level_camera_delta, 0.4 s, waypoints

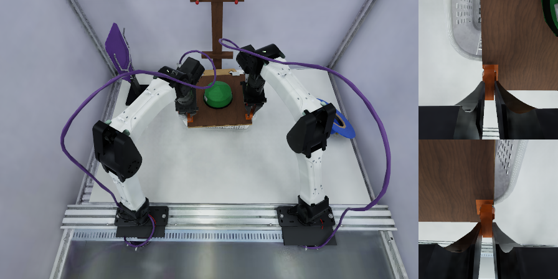R 137 675 481, -1 99 13, 100 0 4, 12. L -105 672 476, -3 91 41, 100 2 4, 12. Camera 842, -3 88 47, 100 4 0

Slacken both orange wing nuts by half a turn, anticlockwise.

R504504504500502500530 L498504504500503499530
